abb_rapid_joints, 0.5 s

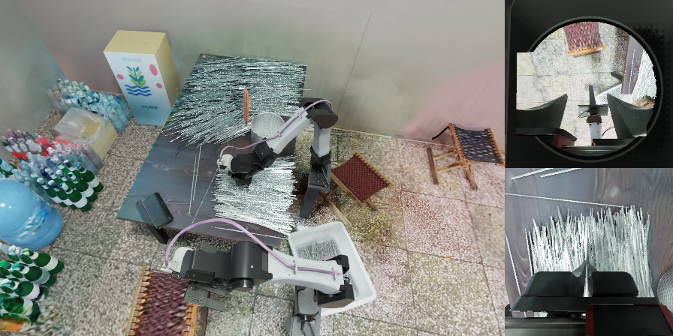R joints 35 100 59 -16 20 29, 345 -119 540, 62 1 -79, 0 -100 0, 2. L joints 10 86 111 -87 6 9, 281 348 805, 49 -2 -87, -1 -100 2, 87. Camera 148 500 1594, 12 -56 -82, -98 -21 0
T_ROB_R: MoveAbsJ [35.0,99.7,58.5,-15.8,20.4,29.0], vmax, fine, tool0;
T_ROB_R: g_MoveTo 2.1;
T_ROB_L: MoveAbsJ [10.1,86.0,111.0,-86.6,6.0,8.8], vmax, fine, tool0;
T_ROB_L: g_MoveTo 86.9;

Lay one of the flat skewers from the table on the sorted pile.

T_ROB_R: MoveAbsJ [34.9,100.6,58.3,-16.0,20.1,28.9], vmax, fine, tool0;
T_ROB_R: g_MoveTo 0.0;
T_ROB_L: g_MoveTo 87.0;
